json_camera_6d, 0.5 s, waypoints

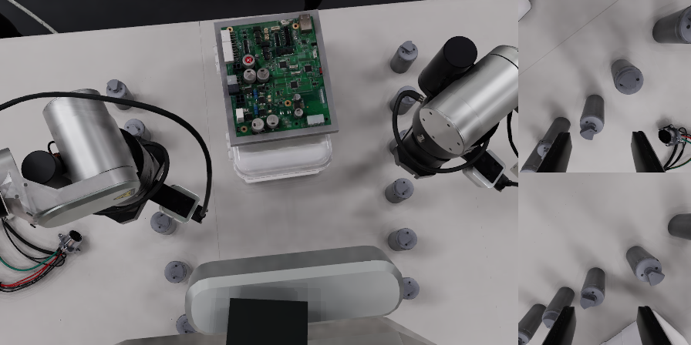R 240 -40 851, 0 18 98, -60 79 -14, 54. L -182 20 844, 0 18 98, -43 89 -16, 54. Camera 944, 0 -18 -98
{"right": {"position": [0.240, -0.040, 0.851], "rotation": [0.799, 0.592, -0.104, -0.602, 0.786, -0.143], "gripper": 0.054}, "left": {"position": [-0.182, 0.020, 0.844], "rotation": [0.901, 0.427, -0.077, -0.434, 0.886, -0.164], "gripper": 0.054}}

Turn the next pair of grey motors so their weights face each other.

{"right": {"position": [0.241, -0.057, 0.889], "rotation": [0.813, 0.573, -0.104, -0.582, 0.800, -0.146], "gripper": 0.055}, "left": {"position": [-0.189, 0.007, 0.880], "rotation": [0.900, 0.429, -0.080, -0.437, 0.885, -0.164], "gripper": 0.054}}
